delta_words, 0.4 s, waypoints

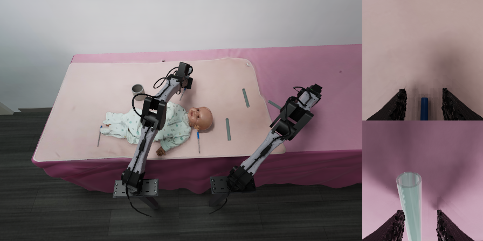R 589 917 605, -3 93 37, -67 26 -70, 32. L 28 898 803, 21 74 64, 95 0 -31, 35. Camera 941, 0 86 51, 100 0 0

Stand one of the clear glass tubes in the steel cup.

R right 5 down 7 away 5 tipright 1 close 1 L left 3 down 30 near 3 tipnear 3 tipleft 1 close 1
